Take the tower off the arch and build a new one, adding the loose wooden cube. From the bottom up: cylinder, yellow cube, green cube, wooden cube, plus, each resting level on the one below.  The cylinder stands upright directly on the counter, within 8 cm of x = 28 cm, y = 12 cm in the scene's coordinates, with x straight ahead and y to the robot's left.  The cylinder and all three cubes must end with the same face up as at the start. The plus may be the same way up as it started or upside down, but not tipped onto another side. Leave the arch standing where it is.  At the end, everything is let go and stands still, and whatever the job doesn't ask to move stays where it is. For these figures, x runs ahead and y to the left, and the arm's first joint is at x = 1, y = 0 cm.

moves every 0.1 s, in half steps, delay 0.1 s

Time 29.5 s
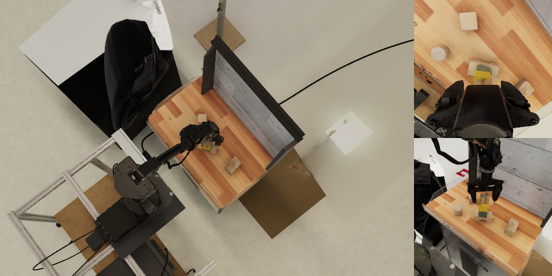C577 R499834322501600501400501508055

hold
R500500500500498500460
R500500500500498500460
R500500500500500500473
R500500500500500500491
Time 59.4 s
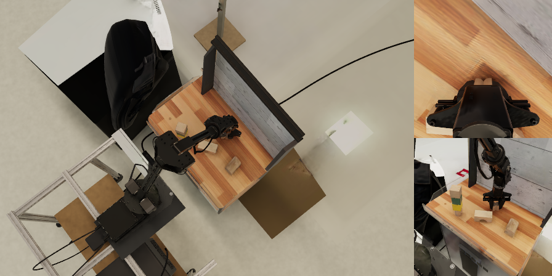C577 R514856333501600502402501519024

R498500500500502500491
hold
R498480500
R496460501
R479438499
R463420501500504500490
R443412502500506498490
R431412505501508498490
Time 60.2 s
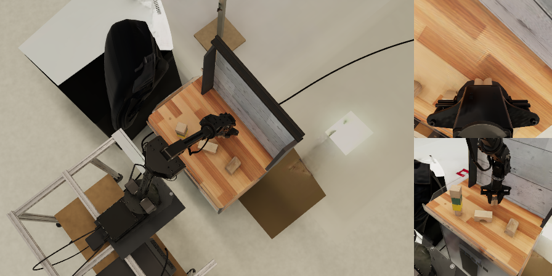C577 R508844332501600501402500522024

R423416505501506498490
R422418503501508498490
R422428503502508500490
R424436502502506500490
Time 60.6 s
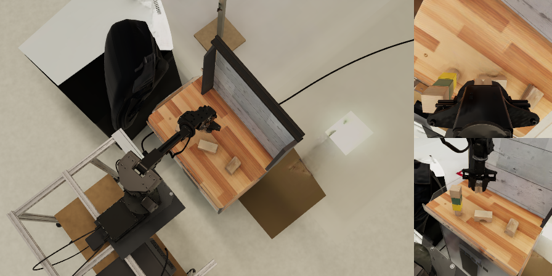C577 R493828333501600502404500529024

R435452502500506500490
R447468501500504500490
R458480498500504500490
R468496498
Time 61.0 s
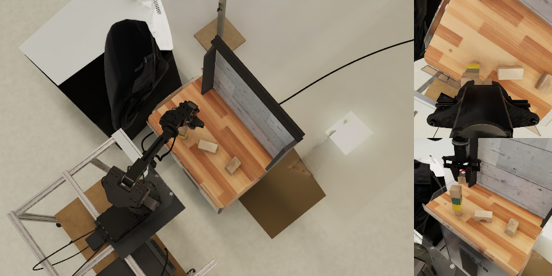C577 R483822334501600503406500533024

R475508498498502499490
R481512499
R485508499
R493508498
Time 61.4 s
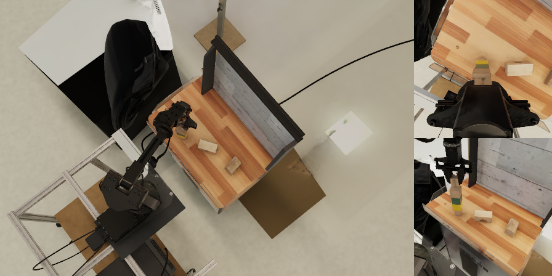C577 R479824333500600501406499534024

R498510499
R498514499
R498516499
R498510499
